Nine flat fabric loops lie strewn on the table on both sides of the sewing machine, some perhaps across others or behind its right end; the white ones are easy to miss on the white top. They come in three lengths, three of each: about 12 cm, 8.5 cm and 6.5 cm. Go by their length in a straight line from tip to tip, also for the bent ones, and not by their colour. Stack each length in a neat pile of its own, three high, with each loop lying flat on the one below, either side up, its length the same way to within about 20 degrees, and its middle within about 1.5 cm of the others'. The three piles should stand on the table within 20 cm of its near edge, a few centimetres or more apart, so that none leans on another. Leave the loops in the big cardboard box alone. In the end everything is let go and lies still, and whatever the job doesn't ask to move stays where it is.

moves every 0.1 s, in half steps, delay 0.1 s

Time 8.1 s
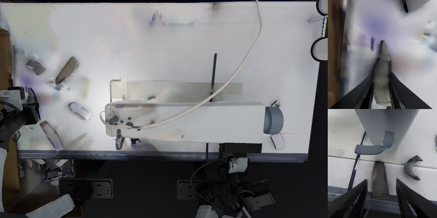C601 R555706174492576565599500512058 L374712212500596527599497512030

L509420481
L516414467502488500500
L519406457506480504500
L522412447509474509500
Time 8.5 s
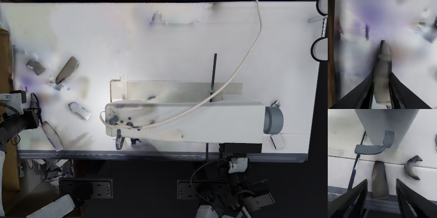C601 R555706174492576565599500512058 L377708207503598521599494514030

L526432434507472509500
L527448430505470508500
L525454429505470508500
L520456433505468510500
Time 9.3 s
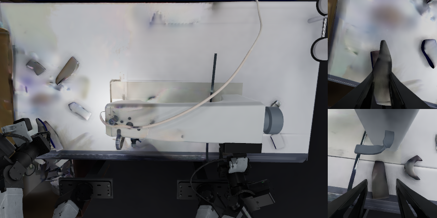C601 R555706174492576565599500512058 L388701186498598522592493539030

L502482468505484512500
L495476480507486513500
L490480493507492513500
L486486501507494513500
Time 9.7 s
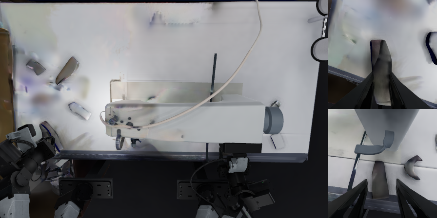C601 R555706174492576565599500512058 L391702181497598521589493545030

L484490503507496513500
L484490507509498515500
L479490515511498515500
L477490518511498515500
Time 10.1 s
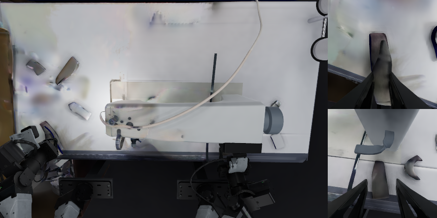C601 R555706174492576565599500512058 L392705179498598519588493546030

L477486520511498515500
L477484518511498515500
L477482517509500515500
L479480517509500515500
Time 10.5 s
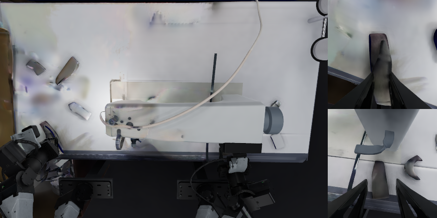C601 R555706174492576565599500512058 L392706179498598520588493547030

L479478517509500515500
L479478515509500515500
L481480513507500513500
L485480511507500509500
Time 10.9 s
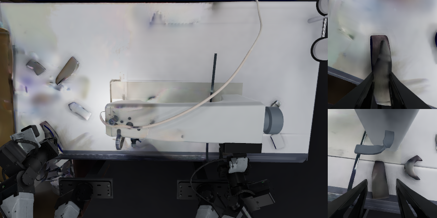C601 R555706174492576565599500512058 L391706180495598520588495547030

L489482511508500507500
L493486510506500504500
L495490508
L498494506
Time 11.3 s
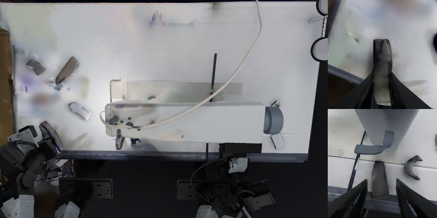C601 R555706174492576565599500512058 L390705180492597523588496547030

L498496506
L498496506
L498496506
L498496504
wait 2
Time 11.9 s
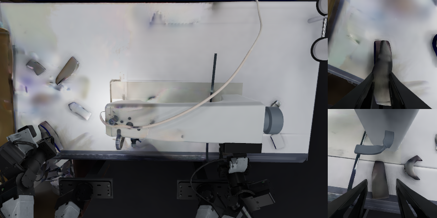C601 R555706174492576565599500512058 L389704181491597523588497547029

hold
R498510500500498500500 L500506502
R496516500500494500500 L498510504
R492522499498492500500 L498514506500498498500
R494524502500490498500 L498518504
R496520502502490496500 L500522500
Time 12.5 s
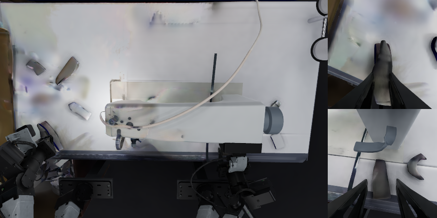C601 R555708173490577563599502513058 L389704182490596525588497547029

R494524500502492496500 L502524496496498496500
R492526499504494496500 L504526494496498496500
R490526499 L507526492494498496500
R490520499502496498495 L509528489492498495500
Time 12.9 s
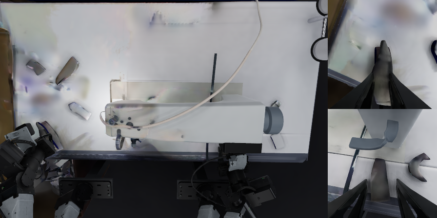C601 R555710173489577562599502515058 L388704184489596527588497547029

R492512499502496498495 L509528485492498493500
R490510499502496498494 L509526485492498495500
R490512497502496500494 L509526483492498493500
R488512497502496500494 L511526483490498493500
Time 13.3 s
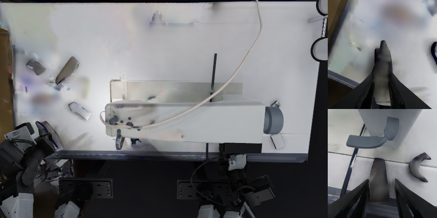C601 R555711174489577563599501515051 L388704184489596527588497547029

R488510497502496500494 L511524483492498493500
R490506499502498500494 L509518487494498496500
R492506497500498502494 L505508492
R494506496498500502494
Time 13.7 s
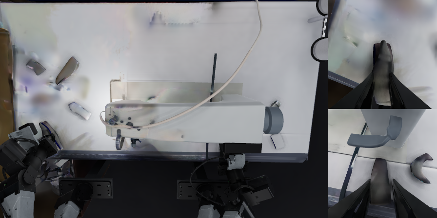C601 R554712174489576564599501516042 L389707182491597524588496547029

R496506494498500500494
R496506494498500500494
R496506494496500500494
R496506494496500500494
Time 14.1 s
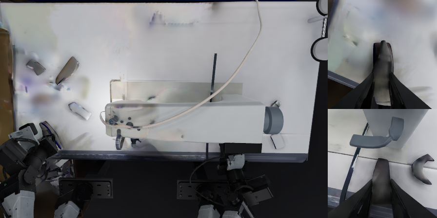C601 R554712174488575565599501517035 L389707182491597524588496548029

R498506494496500500494
R500506494496502500495
R498506494496502500495
R498506494496500500507
R500506494
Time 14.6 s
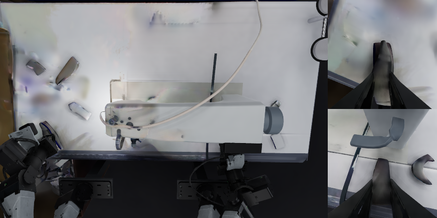C601 R554712174488575565599501517034 L389707182491597524588496548029

R500506494
R498506496
R500504496
R500504496
R500504494
R500504496
R500484496 L500500500500500500526
R500464496 L500500500500500500526
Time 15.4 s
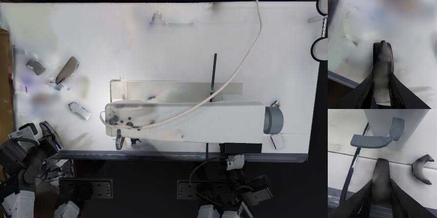C601 R554712174488575565599500517034 L389707182491597524588496548035

R502464496 L500500500500500500515
R504464502
R499472492490510501500 L500480500
R495472482480522499500 L500460500
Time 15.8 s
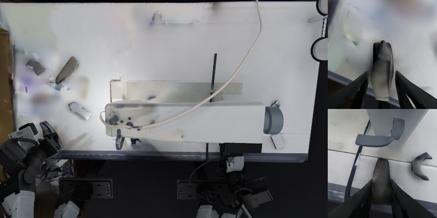C601 R553710172490578562599500516034 L389707182491597524588496548055

R493462478472532496500 L497442510
R488458471468542502500 L497426518504496502500
R484458471468548506500 L495436538506492502500
R480460469467554510500 L497454552506488504500
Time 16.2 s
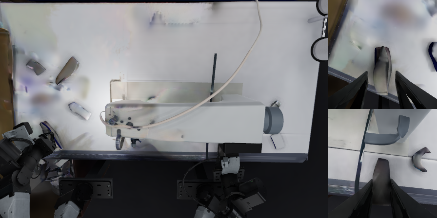C601 R550707169498585553600496509034 L388701185491596525587496548055

R480460475473554508500 L494472562504484504500
R481460481480556507500 L488486565502482504500
R483460489486556505500 L481488571504480506500
R482462495492554503500 L477484581507478509500
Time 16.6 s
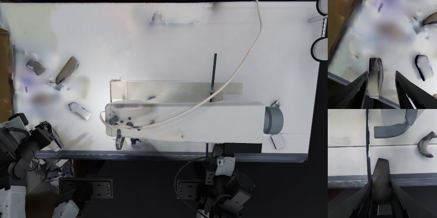C601 R544704165502592539600499495034 L388698194490596525585495552055

R482462503498554502500 L476484587511478511500
R481466509502554500500 L474484588511478511500
R479468517506554500500 L474486586511478511500
R481468521508556501500 L474486588511478513500
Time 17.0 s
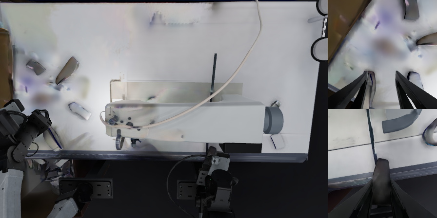C601 R538703163507594532598499482034 L387698206486596525581496559055

R478468529514556499500 L474488588511478513500
R476468532520556497500 L474488588511480513500
R474470536524554496500 L474490588511478513500
R471470542530556496500 L474490586511478513500
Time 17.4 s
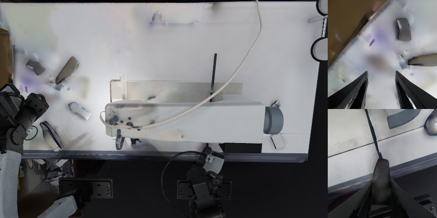C601 R533703163515594529594495468034 L385699219481594527576496565055

R469470548536556496500 L476492587511480513500
R462470552542556495500 L476494585509480513500
R458472553547554493500 L474496584509480513500
R456474553549554493500 L477498581507480513500
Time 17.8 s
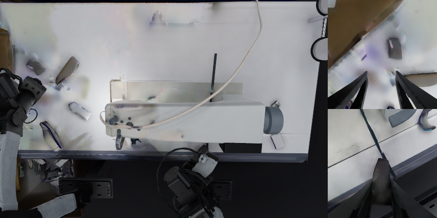C601 R528703165527590533587491452034 L383699232476593529570496571055

R469474548542544499500 L480498553505484510500
R469478546542542499500 L483502543503484510500
R469480542540536499500 L486504537501486508500
R463484538536530494500 L483504541501488508500
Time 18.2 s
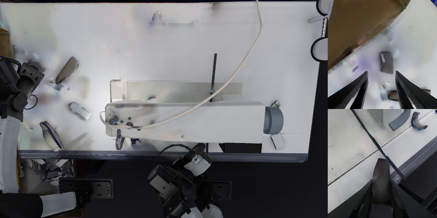C601 R524704168540584538577492437034 L381700242471591530565495576055

R472484532530524498500 L488506527499490508500
R480488529526518504500 L491510509497492508500
R486492523522514505500 L494512504496494506500
R489500519516508503500 L492514503498496506500
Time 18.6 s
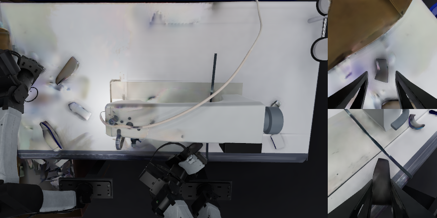C601 R521705170546579541571495430034 L380702246469590531563495578055

R491504515512506501500 L492516503498496506500
R493506512510504501500 L492514505498496506500
R497508510508504499500 L492514505499496508500
R499508508508504499500 L491514507499498508500
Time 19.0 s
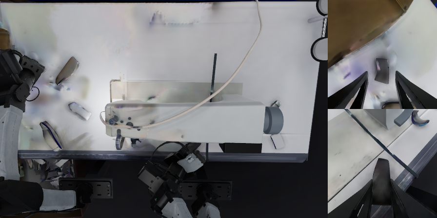C601 R520707171545579542570498429034 L380704246469591529562496578055

R499504508508504499500 L491508507501498508500
R501498508508504499500 L494506506502498506500
R501494508508502497500 L494506504500498506500
R502492506506502496500 L494508502498498506500
